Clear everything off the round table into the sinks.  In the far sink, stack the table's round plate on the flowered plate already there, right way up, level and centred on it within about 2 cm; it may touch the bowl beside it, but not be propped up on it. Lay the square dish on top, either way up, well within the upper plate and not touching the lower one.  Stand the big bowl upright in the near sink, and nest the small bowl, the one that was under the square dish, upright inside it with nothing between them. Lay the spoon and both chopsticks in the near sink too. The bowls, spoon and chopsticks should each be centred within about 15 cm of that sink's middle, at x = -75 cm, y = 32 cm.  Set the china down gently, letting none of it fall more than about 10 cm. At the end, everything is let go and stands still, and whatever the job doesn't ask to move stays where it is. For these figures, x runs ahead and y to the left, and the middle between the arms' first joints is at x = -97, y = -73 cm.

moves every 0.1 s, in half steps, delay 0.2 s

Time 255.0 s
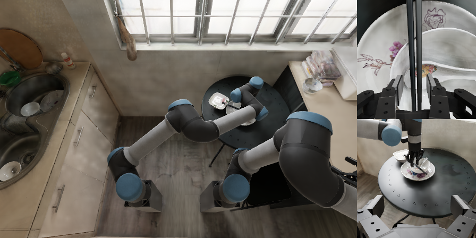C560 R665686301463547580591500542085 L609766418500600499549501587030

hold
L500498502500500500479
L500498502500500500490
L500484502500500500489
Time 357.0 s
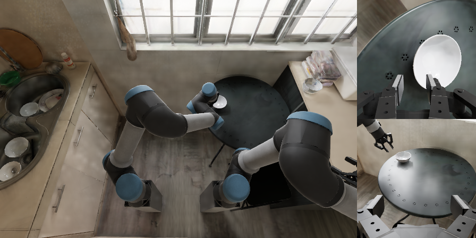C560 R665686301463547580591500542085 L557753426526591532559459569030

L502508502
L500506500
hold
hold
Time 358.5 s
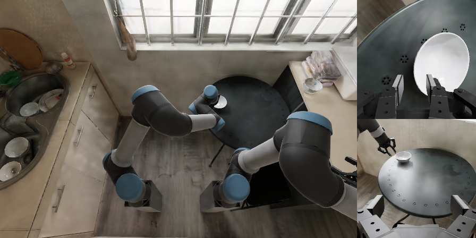C560 R665686301463547580591500542085 L561763428526592531559460570030

L514550522
L508530515
L503516510
L501508508
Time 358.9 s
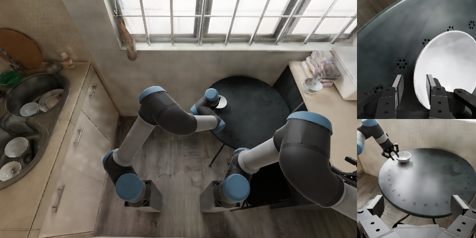C560 R665686301463547580591500542085 L563772431526592531560460570030

L499504506
L499502506
L500500504500500498470
L500500502500500500470
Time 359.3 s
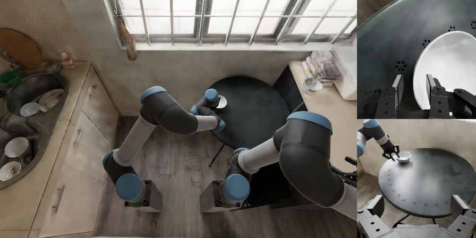C560 R665686301463547580591500542085 L564774431526592531559460570030

L500500500500500500470
hold
L500500500500500500479
L500500500500500500494
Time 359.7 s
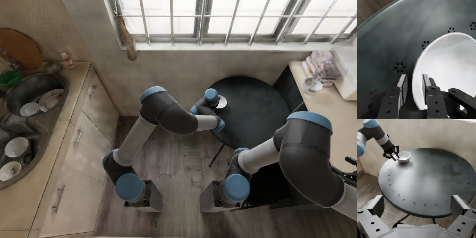C560 R665686301463547580591500542085 L564774432526591531559459570013

L500486498500500500494
L500472498500500500494
L500446498
L500418500
L502412500
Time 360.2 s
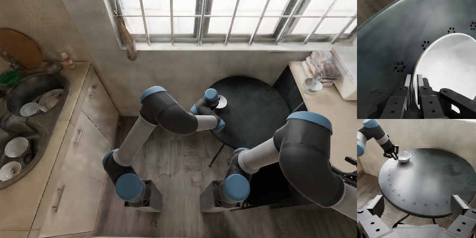C560 R665686301463547580591500542085 L564773432526591531559460570006

L502412500
L502432500
L502452500
L502468500
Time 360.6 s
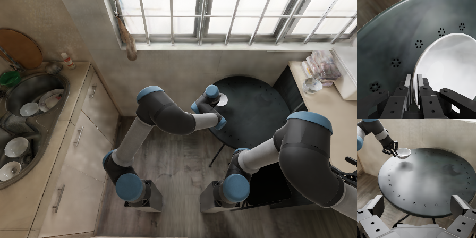C560 R665686301463547580591500542085 L564765432526592531560460570006

L502478500
L502484500
L502492500
hold
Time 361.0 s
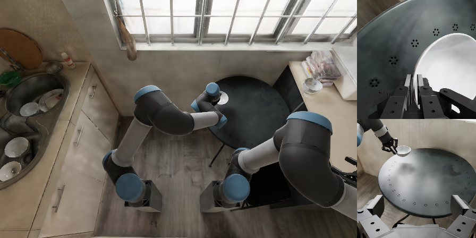C560 R665686301463547580591500542085 L564761432526592531559460570006

hold
L502504500
L502504500
L502504500
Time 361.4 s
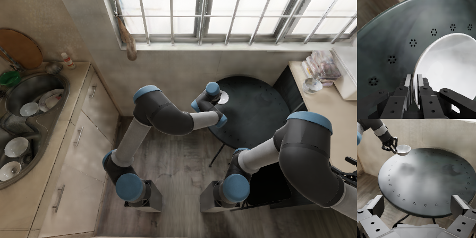C560 R665686301463547580591500542085 L564759432526591531559459569006

L500504500
L500506500
L500506500
L500506498
L500506498
L500504498
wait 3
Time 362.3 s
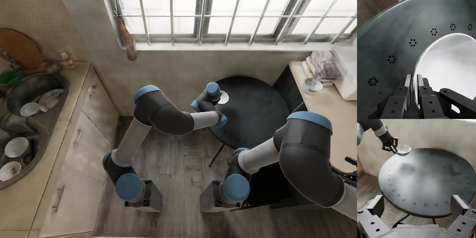C560 R665686301463547580591500542085 L564760432526591531559459570006

hold
L488488497
L477478493
L449450486
L424424479
L383400469500494500494
L350384459500488500494
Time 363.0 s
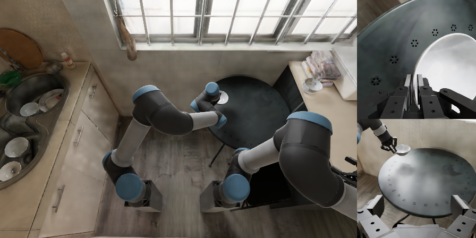C560 R665686301463547580591500542085 L562758431526591531559459569006

L314388451498474500494
L289398442498462500494
L269416438498448500494
L258432435500438500494
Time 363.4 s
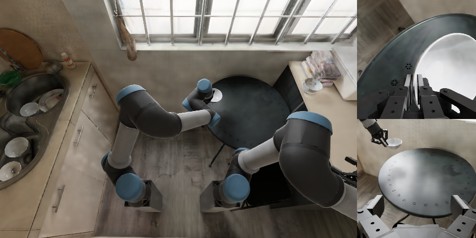C560 R665686301463547580591500542085 L546746427525591532556460572006

L250444434500432500494
L246454436500430500494
L243460441500430500494
L240466445500432500494
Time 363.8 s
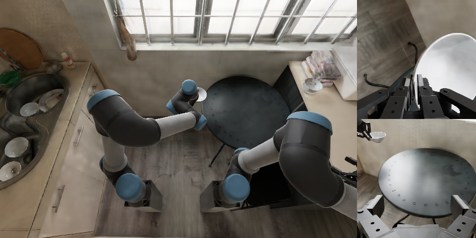C560 R665686301463547580591500542085 L519737419516592536538460584006

L238472453500434500494
L237476457500436500494
L237480463500436500494
L236484467500438500494
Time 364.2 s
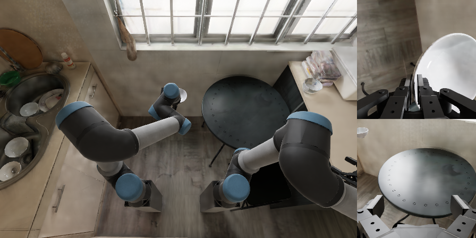C560 R665686301463547580591500542085 L488733413506592540513460591006

L236486469498440500494
L236488469498440500494
L234488464498442500494
L235490460500442500494
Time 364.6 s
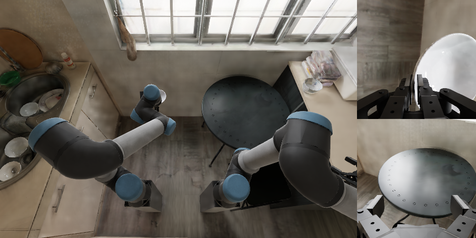C560 R665686301463547580591500542085 L458731410496592540489460591006

L237490455500442500494
L238490451500442500494
L240490445500442500494
L241490441498444500494
